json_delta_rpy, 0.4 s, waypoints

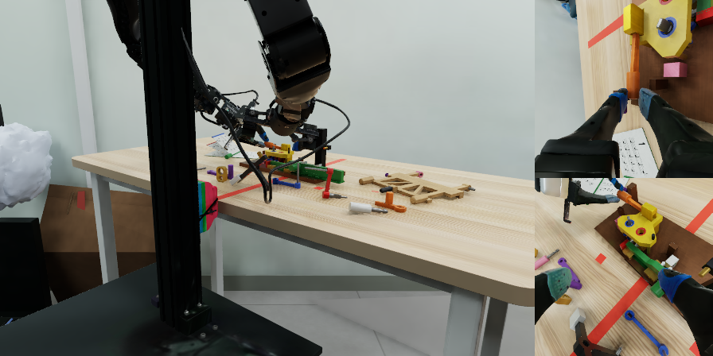R 292 -1 90, 52 67 -53, 68 -70 -22, 94. L 412 126 63, 56 -56 -61, -70 8 -71, 13. Camera -400 -547 230, 75 61 -25, 63 -77 0

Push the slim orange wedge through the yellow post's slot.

{"right": {"position": {"x": 0.0, "y": -0.1, "z": 0.0}}, "left": {"position": {"x": -4.0, "y": -17.3, "z": 2.2}, "rotation": {"roll": -1.0, "pitch": -0.1, "yaw": -1.3}, "grip": 0.00}}
